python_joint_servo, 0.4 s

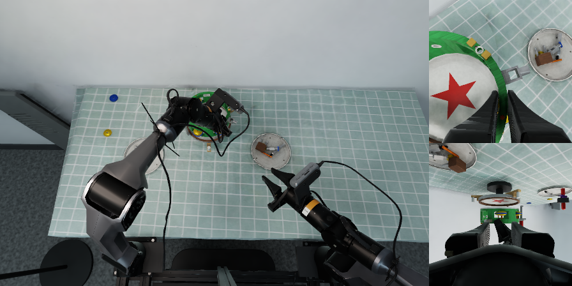R joints 41 56 -12 7 -16 -6, 221 -109 174, 70 59 -40, -65 76 0, 30. L joints -28 108 -87 -23 48 29, 400 33 157, 28 -42 -86, -71 -69 10, 10. Camera 36 50 851, 39 1 -92, 2 -100 0
right.servo_j([0.710, 0.972, -0.216, 0.130, -0.281, -0.112])
right.gripper.move(0.030)
left.servo_j([-0.482, 1.885, -1.526, -0.397, 0.837, 0.499])
left.gripper.move(0.010)

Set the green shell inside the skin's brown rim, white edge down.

left.servo_j([-0.475, 1.892, -1.496, -0.420, 0.807, 0.541])
left.gripper.move(0.000)
